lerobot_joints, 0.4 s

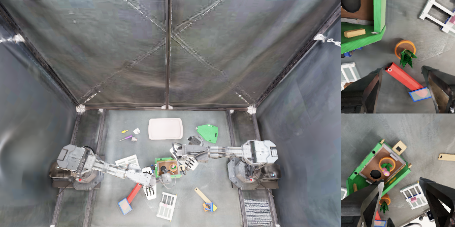R joints -3 7 1 0 82 128, 20 -80 180, 0 -2 -100, -66 -75 2, 54. L joints -12 11 12 0 67 -28, -87 96 102, 0 1 -100, -97 -25 0, 61. Camera -208 8 1243, 44 -2 -90, 0 -100 3
{"right_j1.pos": -2.9, "right_j2.pos": 6.6, "right_j3.pos": 1.0, "right_j4.pos": -0.2, "right_j5.pos": 82.5, "right_j6.pos": 127.8, "right_grip.pos": 88, "left_j1.pos": -12.1, "left_j2.pos": 11.1, "left_j3.pos": 12.2, "left_j4.pos": 0.2, "left_j5.pos": 66.9, "left_j6.pos": -28.1, "left_grip.pos": 99}

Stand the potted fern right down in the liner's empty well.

{"right_j1.pos": -4.5, "right_j2.pos": -4.5, "right_j3.pos": 10.1, "right_j4.pos": -0.2, "right_j5.pos": 83.8, "right_j6.pos": 112.8, "right_grip.pos": 88, "left_j1.pos": -13.4, "left_j2.pos": 14.4, "left_j3.pos": 13.9, "left_j4.pos": 0.8, "left_j5.pos": 61.7, "left_j6.pos": -29.6, "left_grip.pos": 99}
